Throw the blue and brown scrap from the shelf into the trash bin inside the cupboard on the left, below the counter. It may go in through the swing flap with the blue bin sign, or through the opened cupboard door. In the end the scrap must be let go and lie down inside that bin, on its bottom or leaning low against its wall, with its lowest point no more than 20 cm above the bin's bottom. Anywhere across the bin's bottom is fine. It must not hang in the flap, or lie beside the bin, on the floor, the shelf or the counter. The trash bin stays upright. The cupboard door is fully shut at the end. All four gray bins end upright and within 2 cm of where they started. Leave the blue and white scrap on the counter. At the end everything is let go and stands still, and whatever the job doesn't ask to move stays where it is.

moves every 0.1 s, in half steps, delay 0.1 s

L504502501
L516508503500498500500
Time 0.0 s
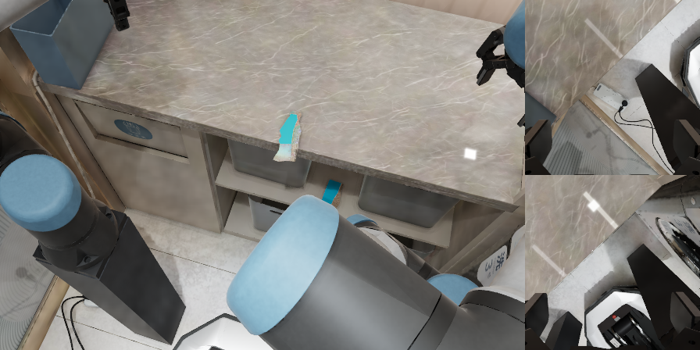C563 R591662367500600498550498413085 L431664418497600499548501412085

L532518507503494501500
L549530509503490501500
L566540508503488503500
L582550507503486503500
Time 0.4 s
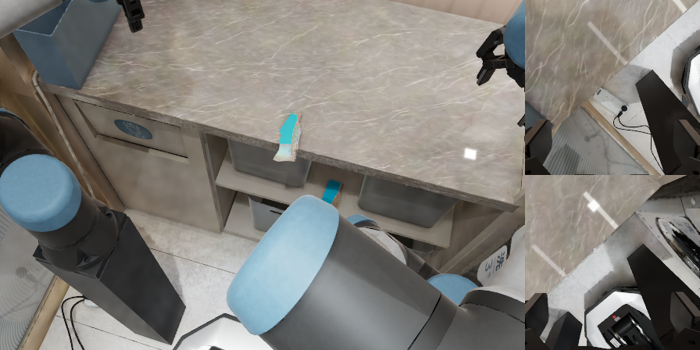C563 R591662367500600498550498413085 L438667420497600501552502415085

L595558501503484503500
L608568494505482503500
L615574484505480503500
L622582473507478502500
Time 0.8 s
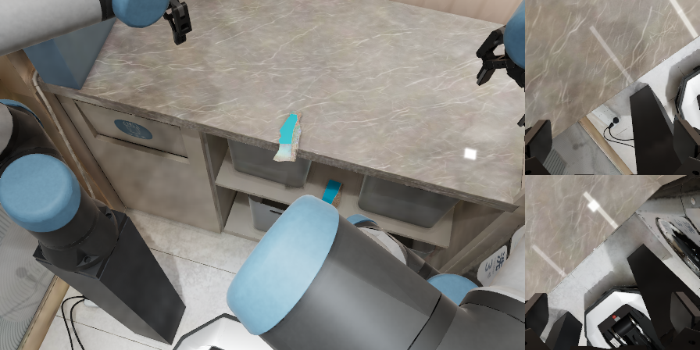C563 R591662367500600498550498413085 L456677420496600503560505421085

L624586462506478500500
L628592448508476499500
L624596436508476498500
L618598424508474498500
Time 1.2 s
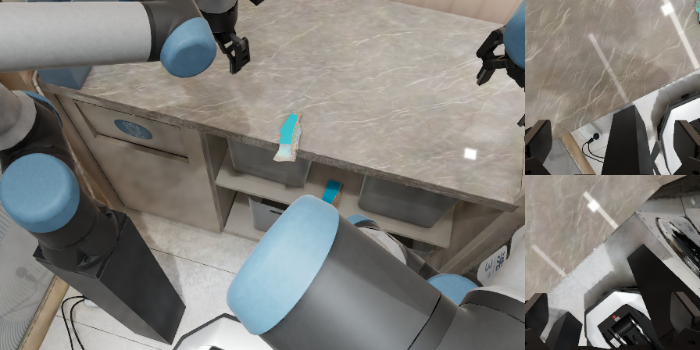C563 R591662367500600498550498413085 L479692413496600507571508430085

L610598412508474498500
L601598402509474495500
L590596395509476495500
L577594393506476494500
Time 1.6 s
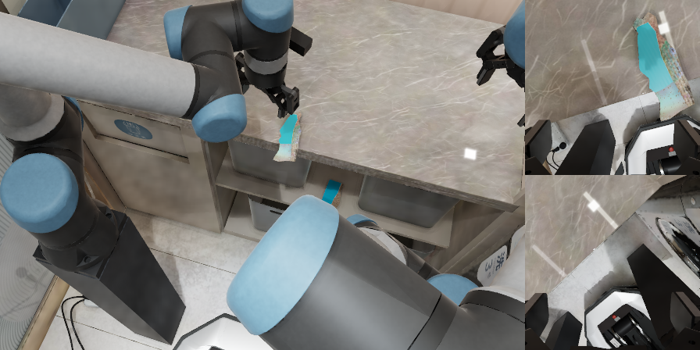C563 R591662367500600498550498413085 L500709397498599512582509444085

L565590390506476494500
L553586390506478492500
L541580394506480492500
L529572400504480492500
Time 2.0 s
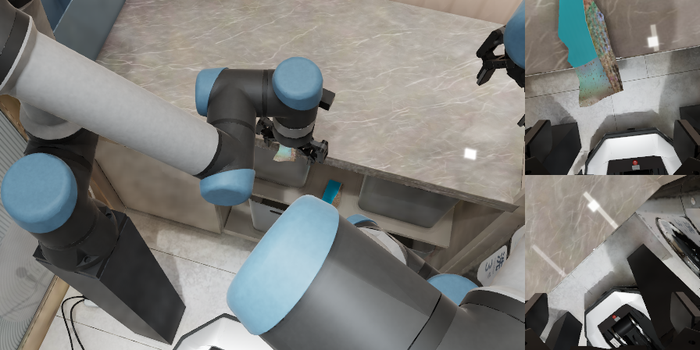C563 R591662367500600498550498413085 L512724377501599515590506456085

L519564410504482492500
L512556420503484495500
L507550432503488495500
L502540447501490497500
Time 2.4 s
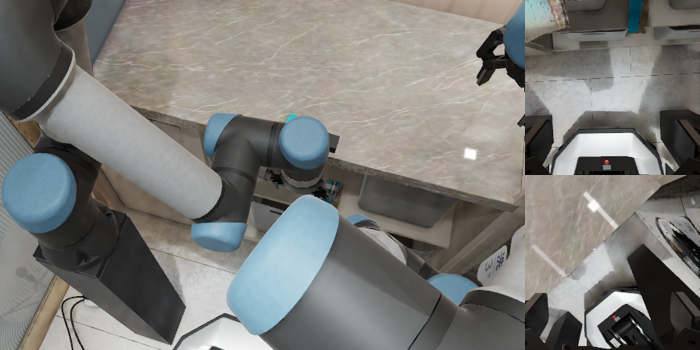C563 R591662367500600498550498413085 L517735361504598517594502467085

L498530461501492497500
L497518478
L495512491
L496506499
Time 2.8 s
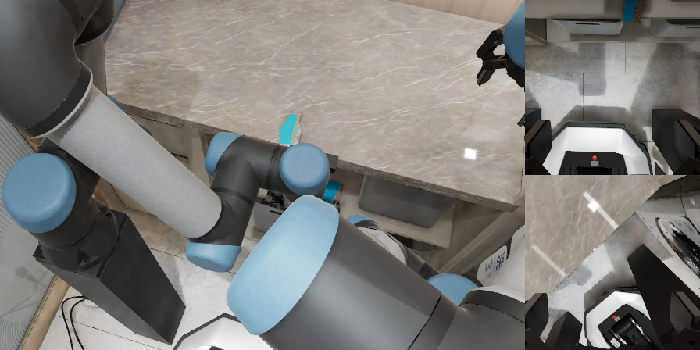C563 R591662367500600498550498413085 L517739354506598518596500471085

L494504502
L496504501
L496504501
L496504501
hold
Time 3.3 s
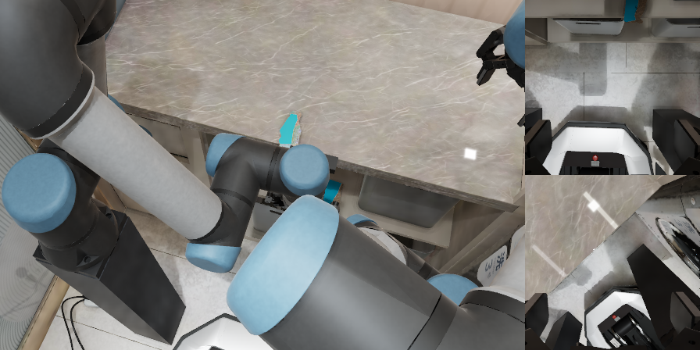C563 R591662367500600498550498413085 L517740354505598518596500471085

hold
hold
hold
L506508504498500501481
L513516508497500503481
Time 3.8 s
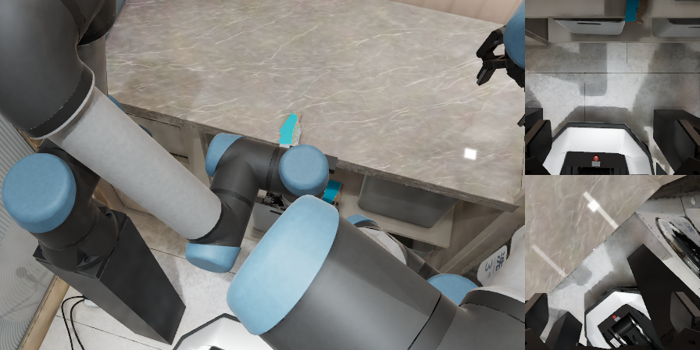C563 R591662367500600498550498413085 L517740354505598518596500471084

L519524513497500503482
L521524512497500503500
L521522512497500503500
L523522512495500504500
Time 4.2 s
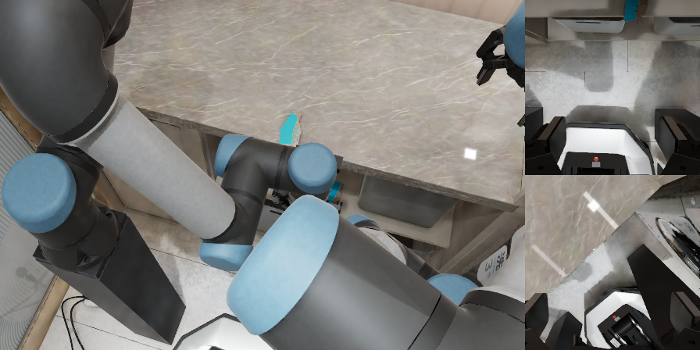C563 R591662367500600498550498413085 L520744356503599516596502471066

L521522512495500504500
L518520511
L518520509497500503500
L517524507
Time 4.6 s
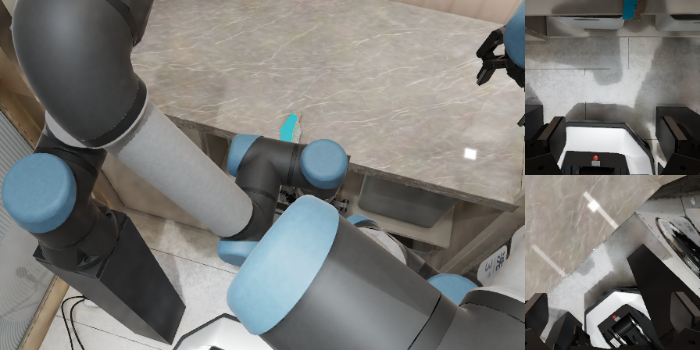C563 R591662367500600498550498413085 L523748358501599514596503471066

L517528507497502503500
L516528505
L518528505497502503500
L518528505
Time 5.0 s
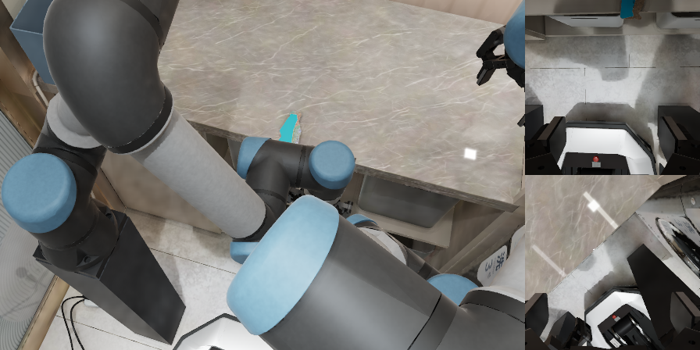C563 R591662367500600498550498413085 L526753359499599513595505470066

L517528507497500503500
L515524506
L513526502
L510528499
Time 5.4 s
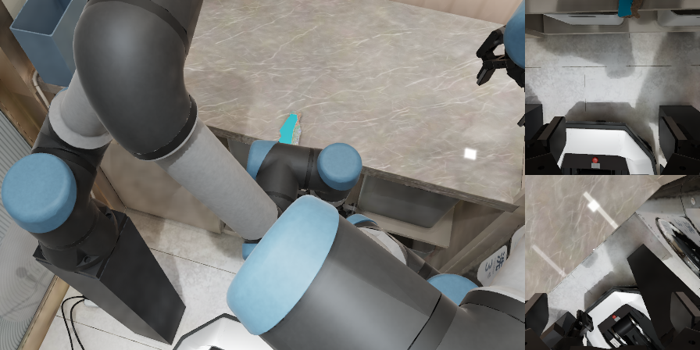C563 R591662367500600498550498413085 L528758360498599512595506470066

L510532497498502501500
L510532497
L511532496
L512530498500502500500
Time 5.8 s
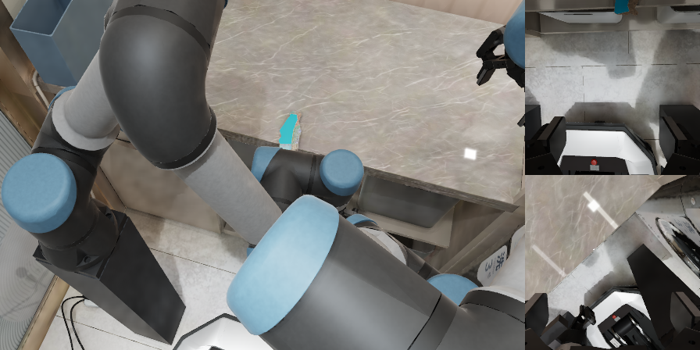C563 R591662367500600498550498413085 L530764360497599511595506469066

L512530498
L510526497
L510528497502500499500
L509528495
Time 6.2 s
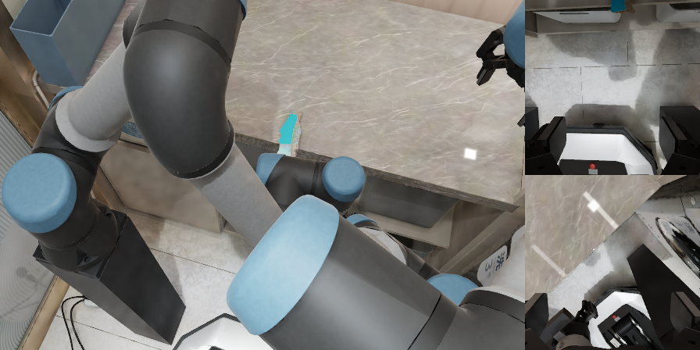C563 R591662367500600498550498413085 L531769359497599512594507468066

L510532497503502501500
L509532495
L510532497502502499500
L509532495
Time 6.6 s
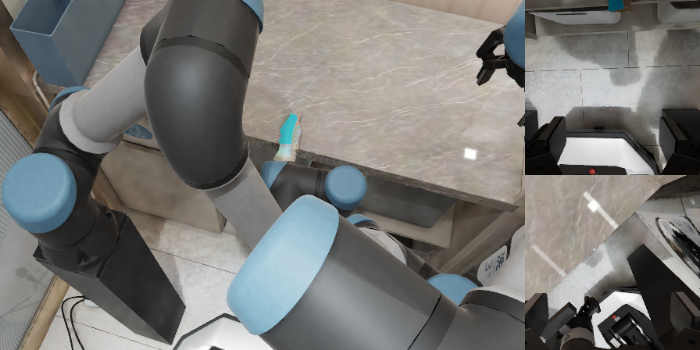C563 R591662367500600498550498413085 L532775359497599513594508467066

L508532498502502499500
L507528496
L506528500502502499500
L507530502504502499500
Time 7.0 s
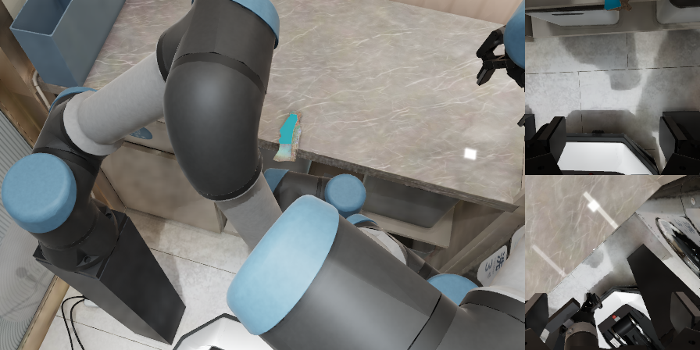C563 R591662367500600498550498413085 L533780358497599514594508466066

L506532506
L506532504504502499500
L506532504
L506534506503502497500
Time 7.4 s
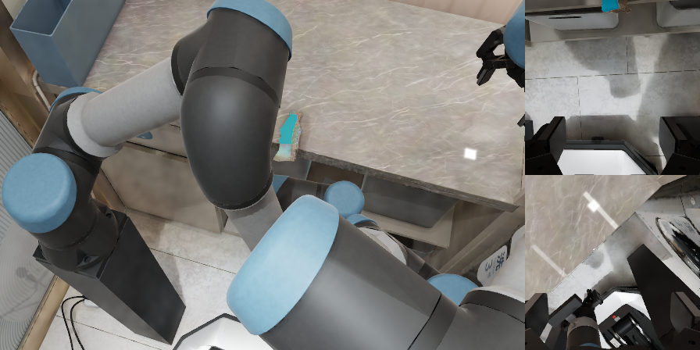C563 R591662367500600498550498413085 L534786359497599516594508466066

L506532506
L506528506504502499500
L505526509502502499500
L505526515503502497500
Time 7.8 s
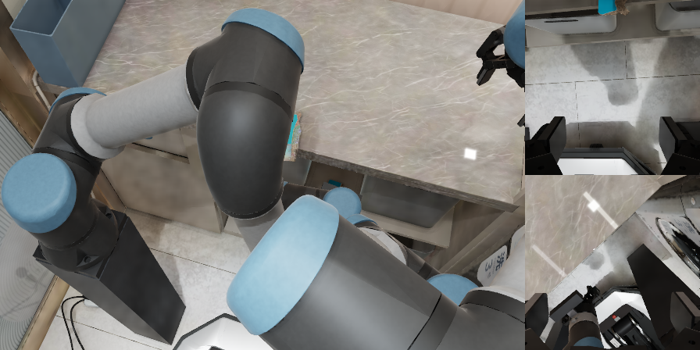C563 R591662367500600498550498413085 L534792360499598518593508465066

L504528518
L504528520503502497500
L504526520
L505526522503502497500
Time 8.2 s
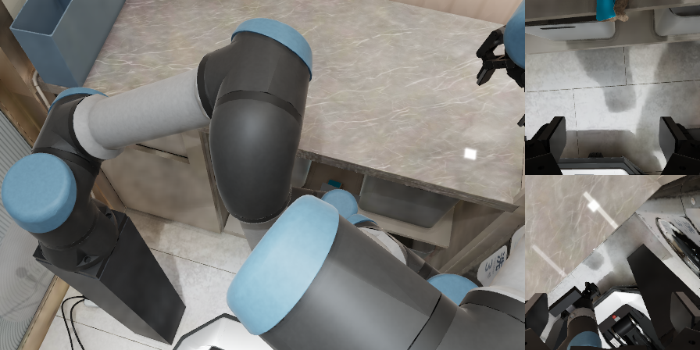C563 R591662367500600498550498413085 L534797363500598520593507464066

L504526520503502497500
L504524518
L504522520503502497500
L506522523
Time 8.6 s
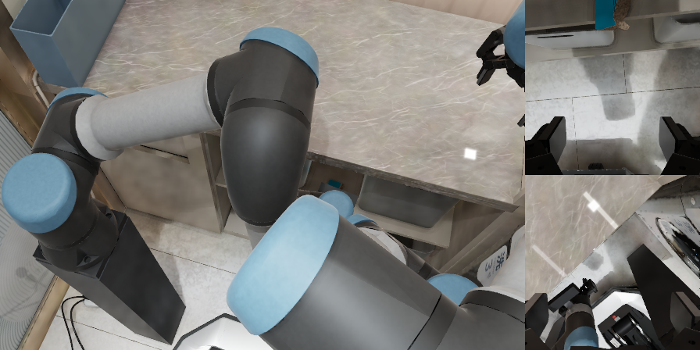C563 R591662367500600498550498413085 L535801366502598521592506463066

L507524527505500496500
L507522527
L506522525503500497500
L504522526503502495500
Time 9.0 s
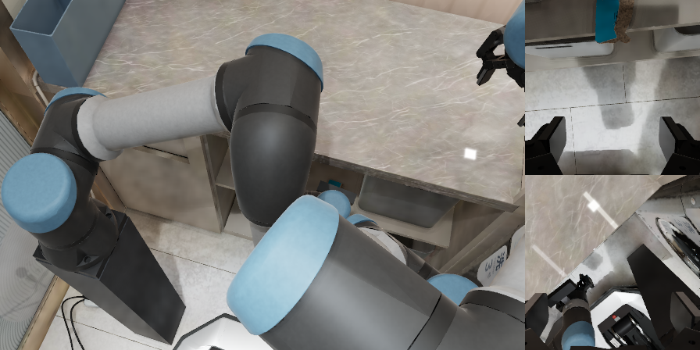C563 R591662367500600498550498413085 L536805371504597524593506462066

L504522526503502495500
L504520524
L506520525503500497500
L506520525
